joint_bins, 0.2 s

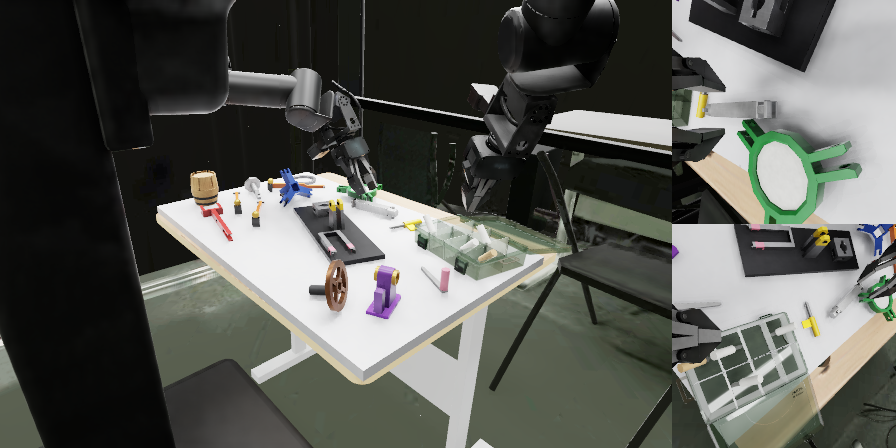R joints 74 -116 -31 -105 -68 15 16, 364 -296 138, 14 40 -91, 85 -52 -10, 0. L joints 154 157 132 -85 167 -35 54, 432 46 63, 9 -53 -84, 99 14 2, 38. Camera -279 -695 402, 59 71 -40, 77 -64 0

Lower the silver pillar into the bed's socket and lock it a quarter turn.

128 128 128 128 128 128 128 0 127 132 127 135 127 131 126 92
